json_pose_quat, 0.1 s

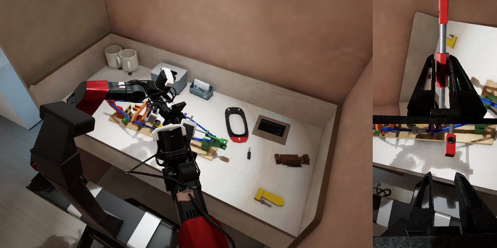R 180 -169 243, 64 44 -63, 33 -90 -29, 23. L 282 -141 208, -30 -91 -27, -27 35 -90, 12. Camera -192 -428 854, 57 35 -74, 52 -85 0
{"right": {"position": [0.180, -0.169, 0.243], "rotation": [0.201, -0.897, -0.100, -0.380], "gripper": 0.023}, "left": {"position": [0.282, -0.141, 0.208], "rotation": [0.207, 0.022, -0.796, 0.568], "gripper": 0.012}}

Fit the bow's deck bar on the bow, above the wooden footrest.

{"right": {"position": [0.166, -0.169, 0.229], "rotation": [0.190, -0.900, -0.151, -0.362]}, "left": {"position": [0.303, -0.118, 0.205], "rotation": [0.209, 0.081, -0.802, 0.553], "gripper": 0.000}}
